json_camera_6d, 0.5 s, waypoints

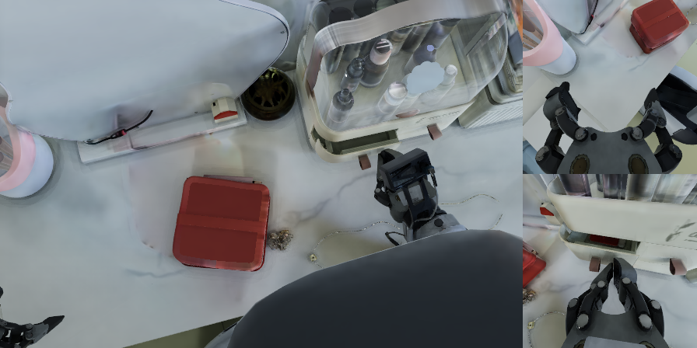R 199 -27 971, -41 -74 54, 90 -43 9, 0. L -340 169 852, 42 -50 76, 83 54 -11, 119. Camera 1022, 0 -20 -98
{"right": {"position": [0.199, -0.027, 0.971], "rotation": [-0.171, -0.521, -0.836, 0.898, -0.432, 0.085], "gripper": 0.000}, "left": {"position": [-0.340, 0.169, 0.852], "rotation": [0.357, -0.676, -0.645, 0.834, 0.542, -0.106], "gripper": 0.119}}

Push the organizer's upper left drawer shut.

{"right": {"position": [0.194, -0.050, 0.972], "rotation": [-0.154, -0.513, -0.845, 0.904, -0.418, 0.089], "gripper": 0.000}, "left": {"position": [-0.340, 0.169, 0.852], "rotation": [0.359, -0.676, -0.644, 0.833, 0.543, -0.106], "gripper": 0.120}}
